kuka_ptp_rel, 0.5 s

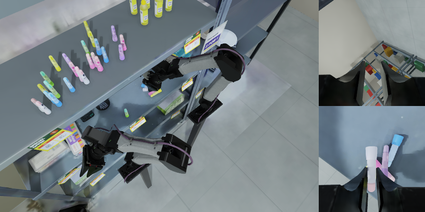R joints 30 78 42 -14 -7 -9, 274 -51 75, 49 43 -76, 67 -74 1, 14. L joints 34 43 20 -27 -37 75, 89 444 111, 10 79 -61, -42 -52 -74, 26. Camera -228 296 967, 37 -31 -87, -64 -77 0

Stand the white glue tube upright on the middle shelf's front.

R: PTP_REL {A1 8.49, A2 4.56, A3 5.72, A4 -8.68, A5 7.95, A6 -10.91}
R: GRIP(0.0)
L: GRIP(26.1)
